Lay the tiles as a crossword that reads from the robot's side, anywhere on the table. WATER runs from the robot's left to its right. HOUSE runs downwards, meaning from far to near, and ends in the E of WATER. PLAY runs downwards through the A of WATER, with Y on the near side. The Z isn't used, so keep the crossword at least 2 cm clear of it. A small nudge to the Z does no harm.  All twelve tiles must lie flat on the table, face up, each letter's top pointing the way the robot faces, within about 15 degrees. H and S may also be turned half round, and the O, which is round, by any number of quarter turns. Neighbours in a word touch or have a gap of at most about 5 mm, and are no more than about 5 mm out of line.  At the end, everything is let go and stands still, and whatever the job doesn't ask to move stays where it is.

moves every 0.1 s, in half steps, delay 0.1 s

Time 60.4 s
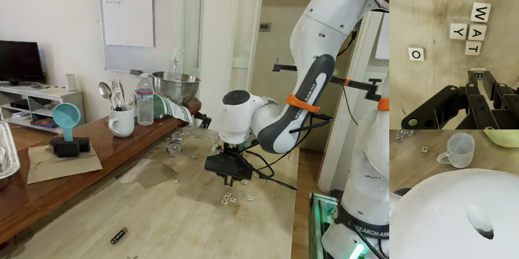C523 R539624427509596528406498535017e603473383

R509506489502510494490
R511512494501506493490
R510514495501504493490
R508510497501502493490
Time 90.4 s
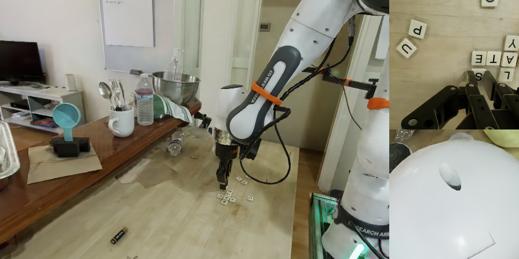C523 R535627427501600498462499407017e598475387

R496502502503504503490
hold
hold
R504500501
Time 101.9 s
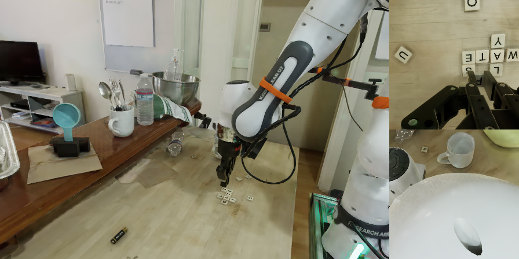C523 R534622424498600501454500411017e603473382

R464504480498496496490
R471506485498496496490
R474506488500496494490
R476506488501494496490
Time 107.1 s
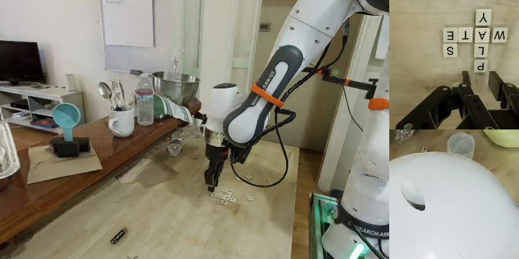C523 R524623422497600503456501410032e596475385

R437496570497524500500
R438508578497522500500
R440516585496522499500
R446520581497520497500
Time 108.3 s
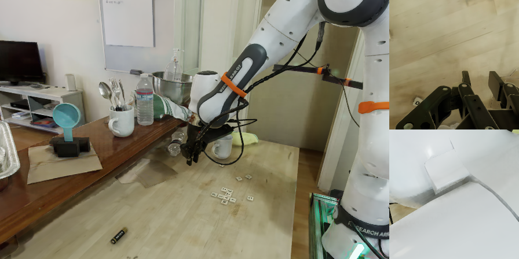C523 R506619455490599510429500430032e586481397

R488518587500528500500
R493518591503530500500
R495520588503530500500
R498520582503530500500
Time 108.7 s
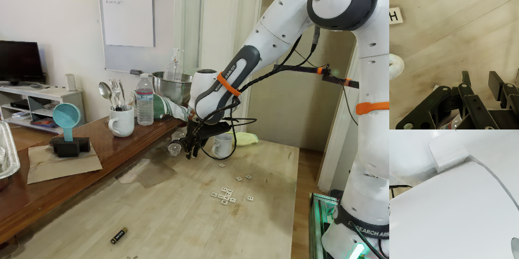C523 R506619467490599513420499440032e584483401

R497522574504530501500
R498522570504530501500
R498526561504530501500
R496530554506528502500
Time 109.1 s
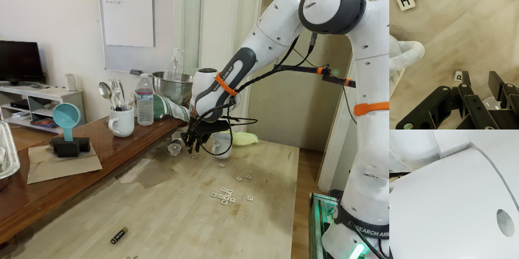C523 R508619477491598517411500454032e582485404

R492530540504522501500
R493532533506520500500
R494530529504518498500
R494528529504518498500
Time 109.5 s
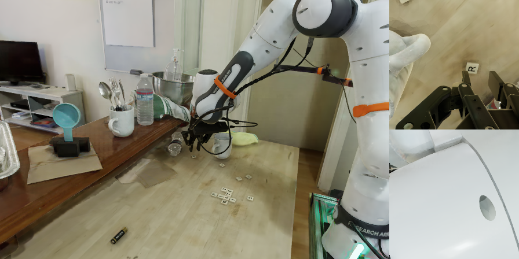C523 R509620483492597521406499465032e580487405

R492526522503512500500
R490530518503508500500
R490534512
R491538511
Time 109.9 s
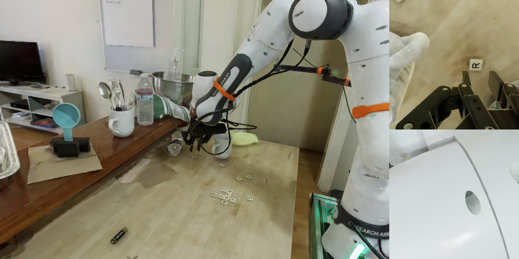C523 R509621485492597523404499471032e579488405

R491538508
R492534509
R492528509
R492522509
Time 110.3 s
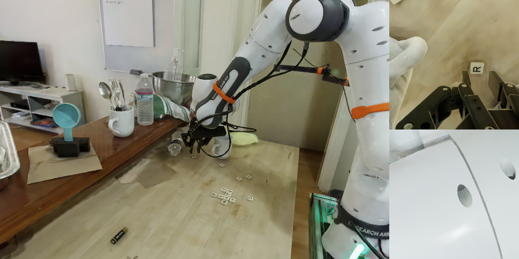C523 R509624485492597523404499472032e577489406

R491520508
R491518508
R491518508
R495514506
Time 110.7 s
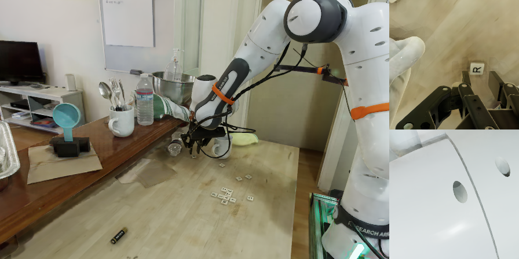C523 R509625485492597523404499472032e577490406

R496508505
hold
hold
R501496498
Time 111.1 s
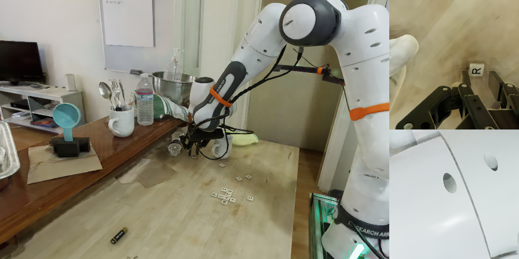C523 R508627486493597523404500472032e575492407

R503496497
R504498495
R504498495
R504498495
R504498495
R504498495
R504498495
R504504495
R504508495
R505512494
R505512494
R504510495
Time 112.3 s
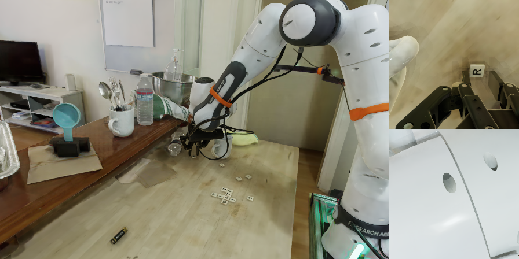C523 R508627486493597523404500472032e575492407

R501508498
R500506500
R499506502
R500506500
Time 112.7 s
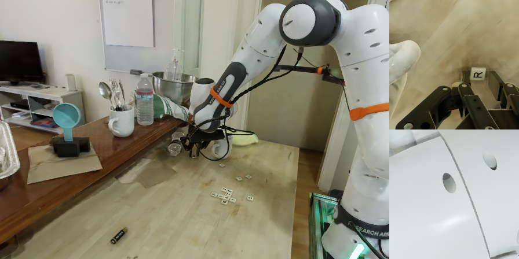C523 R509628485494597523404500472032e575492407

R500504500
R499504502
hold
hold
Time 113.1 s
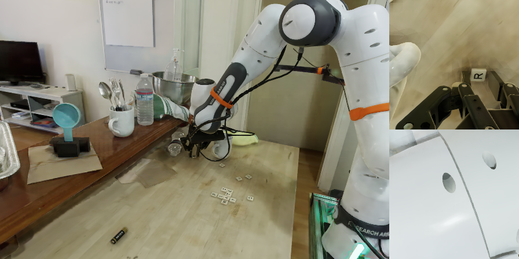C523 R509628485493597523404500472032e575492407

hold
R499502502
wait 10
R499500502500500500469
R499500502498500499469
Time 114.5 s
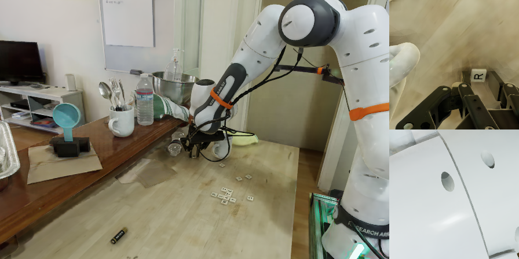C523 R509629485493597523404500472030e574492407

R500500500498500499473
R500500500498500499482
R501500498498500499484
R501500498498500499484
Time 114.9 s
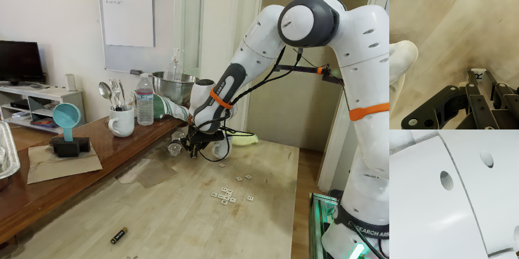C523 R508629486493597524404500472017e574492407

R503480497498500499484
R503458497
R499452486498484499490
R498448472498466499490
R495458448498452499490
R494472427497444497490
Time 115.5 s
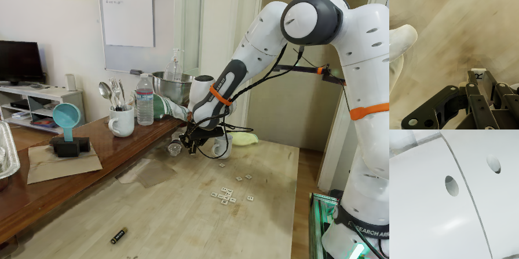C523 R506624486491597524406500465017e576491407

R498482404496440499490
R498486392497440500490
R504486416499456502490
R508484417499456504490
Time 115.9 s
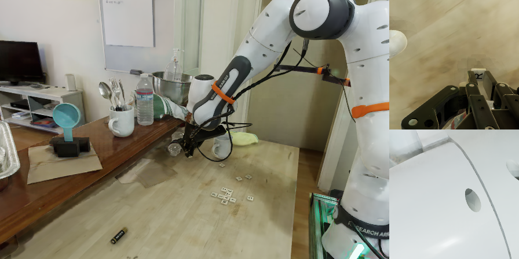C523 R503624475488597520419501442017e579488405

R511482414499450504490
R516482405499444504490
R521482399499442504490
R531482400500440506490
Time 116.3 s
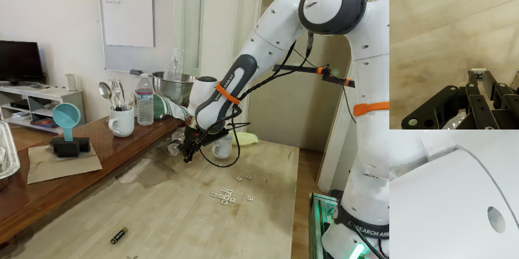C523 R502624464484598515434501425017e582485403

R538482404500440506490
R547482411502440504490
R556480419502440504490
R563480427505440504490
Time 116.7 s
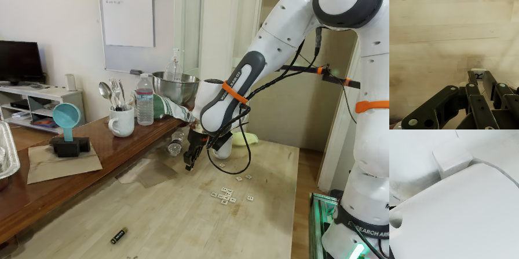C523 R505624450480598508458499409017e586482400

R568480437505440504490
R572482444506440505490
R574482450506440505490
R578484459507440504490
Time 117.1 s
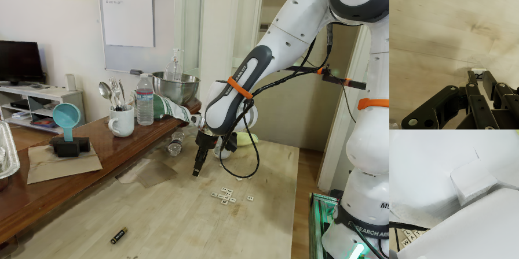C523 R511624441477597500486497401017e591479397

R578484464507440501490
R580484468507440501490
R579484470504440501490
R575484475504440501490
